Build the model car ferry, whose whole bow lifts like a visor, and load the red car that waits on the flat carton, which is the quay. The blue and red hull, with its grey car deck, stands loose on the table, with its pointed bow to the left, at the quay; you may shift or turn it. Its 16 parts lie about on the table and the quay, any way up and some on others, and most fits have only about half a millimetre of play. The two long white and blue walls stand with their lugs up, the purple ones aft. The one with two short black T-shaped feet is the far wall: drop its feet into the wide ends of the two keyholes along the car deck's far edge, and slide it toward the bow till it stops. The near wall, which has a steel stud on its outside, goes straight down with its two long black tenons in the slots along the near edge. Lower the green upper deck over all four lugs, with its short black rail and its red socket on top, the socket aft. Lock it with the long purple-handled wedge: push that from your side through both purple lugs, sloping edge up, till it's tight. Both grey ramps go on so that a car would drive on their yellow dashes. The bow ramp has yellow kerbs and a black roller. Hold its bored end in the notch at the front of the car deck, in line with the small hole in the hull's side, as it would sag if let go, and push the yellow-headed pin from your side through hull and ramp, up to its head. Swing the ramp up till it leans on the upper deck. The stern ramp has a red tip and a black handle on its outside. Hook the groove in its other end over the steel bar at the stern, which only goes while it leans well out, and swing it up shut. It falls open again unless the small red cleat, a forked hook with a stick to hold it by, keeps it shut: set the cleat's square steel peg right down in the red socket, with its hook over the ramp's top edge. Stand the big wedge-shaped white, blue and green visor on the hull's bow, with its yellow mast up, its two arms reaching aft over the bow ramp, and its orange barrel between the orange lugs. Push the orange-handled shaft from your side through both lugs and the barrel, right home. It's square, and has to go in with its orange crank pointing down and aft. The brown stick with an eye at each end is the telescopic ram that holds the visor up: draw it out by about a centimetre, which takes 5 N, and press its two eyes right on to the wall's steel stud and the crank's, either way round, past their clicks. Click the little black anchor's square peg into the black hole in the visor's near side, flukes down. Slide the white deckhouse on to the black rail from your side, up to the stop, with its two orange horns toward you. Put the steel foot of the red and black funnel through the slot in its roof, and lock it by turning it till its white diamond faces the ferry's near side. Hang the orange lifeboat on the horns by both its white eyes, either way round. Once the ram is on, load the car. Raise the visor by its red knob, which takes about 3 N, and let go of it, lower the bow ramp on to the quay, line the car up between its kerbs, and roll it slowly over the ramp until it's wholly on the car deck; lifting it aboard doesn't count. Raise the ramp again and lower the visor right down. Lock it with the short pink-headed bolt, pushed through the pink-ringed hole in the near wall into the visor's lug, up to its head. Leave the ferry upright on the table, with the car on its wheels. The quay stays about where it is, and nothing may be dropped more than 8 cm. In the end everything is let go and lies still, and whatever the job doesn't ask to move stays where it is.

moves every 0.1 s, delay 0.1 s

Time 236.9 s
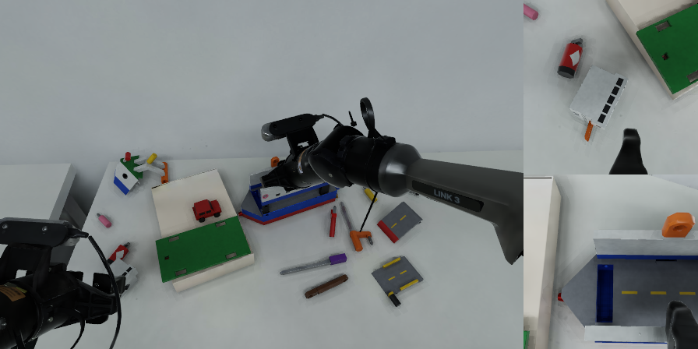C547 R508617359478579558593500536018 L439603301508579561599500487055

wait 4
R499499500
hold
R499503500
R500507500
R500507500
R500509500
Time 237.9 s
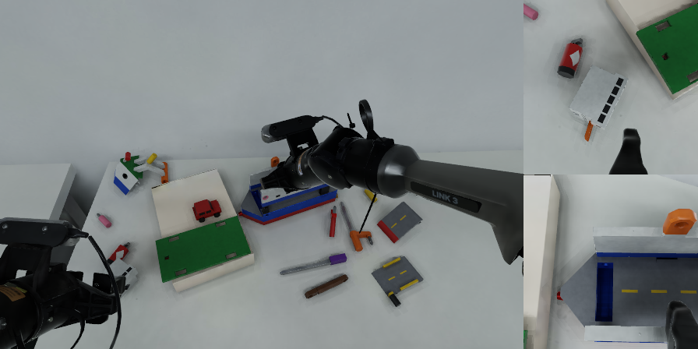C547 R508618359478579558593500536018 L439603301508579561599500487055

R500509501
R500508501
R500508501
R500509500
R501508500
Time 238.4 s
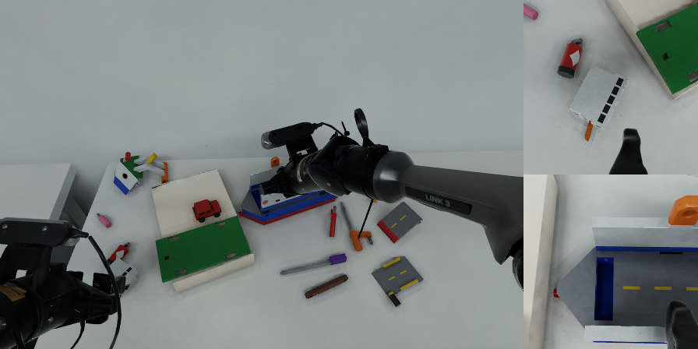C547 R508622359478579558593500536018 L439603301508579561599500487055

R501505500
R500502500
hold
hold
R500501501500500500515 L505505507499508501540
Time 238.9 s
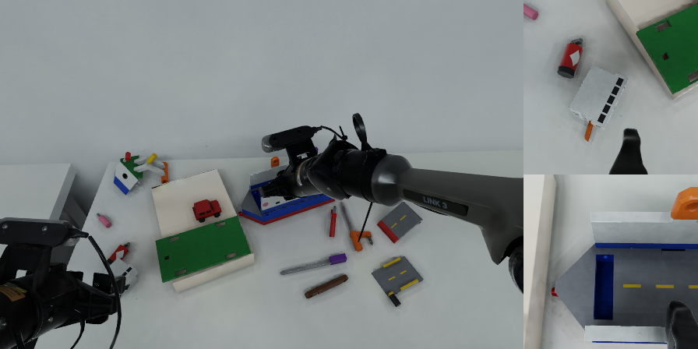C547 R508623359478579558593500536018 L439603301508579561599500487055

R500501500500500500515 L510510514498515502540
R501500500500500500512 L514513520499522503530
L515514524500524503511
R504492491 L515513525500524503500
R506482483 L514513525500524503500
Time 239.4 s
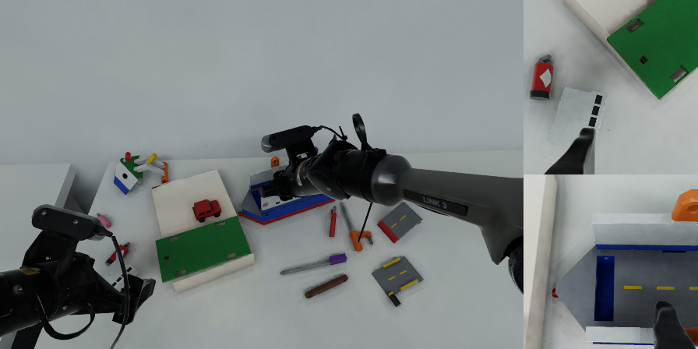C547 R508623359478579558593500536031 L445609307522581554592502460098

R516478476 L514513524500523503500
R524478472500503500500 L514514522500523503500
R521486477 L511510515499517502500
R524491477499503500500 L510509512499515502500
R528493476499503500500 L511509511498514501500
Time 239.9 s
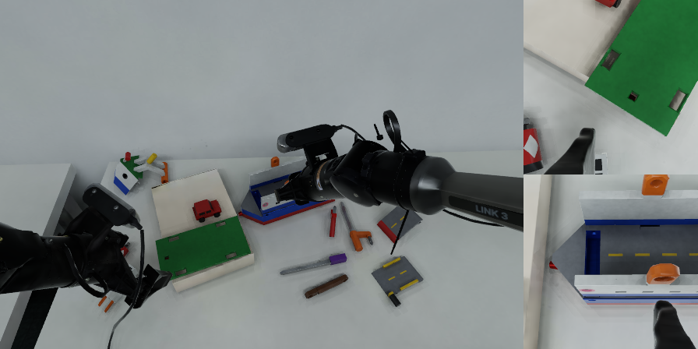C547 R516616350479579558594500534031 L449614315532583546578505437098

R533493472500504500500 L512510511498516501500
R526494480500504500500 L510508508499513501500
R526494480500504500500 L510508508499513501500
R528494478500504500500 L511509509498514501500
R534494473500505500500 L513510511498515501500
